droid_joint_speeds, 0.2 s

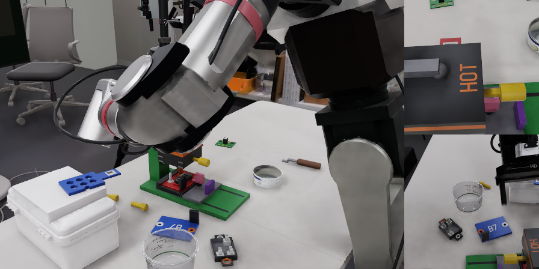R joints -10 -44 -15 -125 67 -90 30, 218 -145 384, -10 91 -40, 99 7 -8, 86. L joints -20 50 -21 -94 -75 -57 1, 303 143 198, 10 -83 -55, -100 -8 -6, 86. Camera -308 795 590, 56 -73 -39, -79 -61 0

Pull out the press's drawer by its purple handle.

[0.00, 0.00, 0.00, 0.00, 0.00, 0.00, 0.00, 0.00, 0.25, -0.32, -0.38, 0.47, -0.50, 0.25, 0.35, 0.00]
